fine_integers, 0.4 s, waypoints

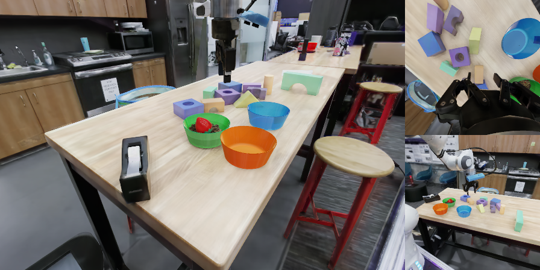R 581 -60 117, 5 -10 -99, -83 55 -10, 68. Camera 153 425 266, 65 -58 -49, -68 -74 -1
58051,-5975,11709,14753,-27657,1774,6841

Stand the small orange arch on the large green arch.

60678,-3795,9419,15436,-27341,-50,6828
